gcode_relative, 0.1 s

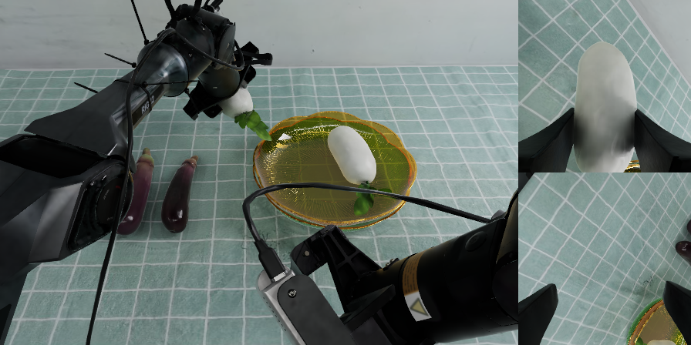R 171 -15 144, 23 39 -89, 71 55 43, 101. L 603 100 93, 59 -7 -80, 55 -70 46, 50. Camera 1 46 521, 70 0 -71, 0 -100 -1

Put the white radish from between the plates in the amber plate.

T1 G91 G1 X0.0 Y0.0 Z0.0 A0.0 B0.0 C0.0 S101.7
T2 G91 G1 X0.0 Y0.0 Z0.0 A0.0 B0.0 C0.0 S7.2
